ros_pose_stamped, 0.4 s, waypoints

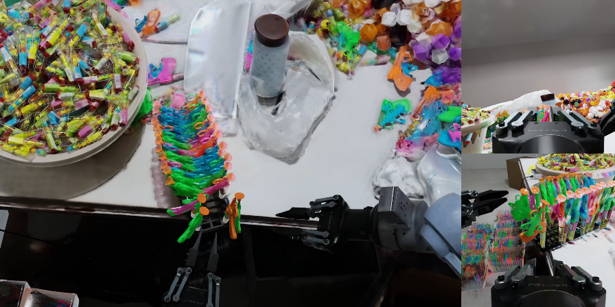R 514 -23 66, 15 83 -53, 98 -18 1, 25. L 455 90 129, 94 -15 31, -10 -98 -17, 22. Camera 112 24 1093, 46 4 -89, 9 -100 0
right_pose: {position: {x: 0.5139, y: -0.0234, z: 0.0661}, orientation: {x: -0.670, y: -0.562, z: -0.374, w: 0.309}}
right_gripper: {position: 0.0255}
left_pose: {position: {x: 0.4546, y: 0.0898, z: 0.1292}, orientation: {x: -0.581, y: 0.099, z: -0.808, w: 0.009}}
left_gripper: {position: 0.0219}

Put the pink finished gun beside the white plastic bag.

right_pose: {position: {x: 0.5087, y: -0.0263, z: 0.0666}, orientation: {x: -0.669, y: -0.562, z: -0.373, w: 0.312}}
right_gripper: {position: 0.0249}
left_pose: {position: {x: 0.4581, y: 0.0950, z: 0.1624}, orientation: {x: -0.576, y: 0.104, z: -0.811, w: 0.006}}
left_gripper: {position: 0.0223}
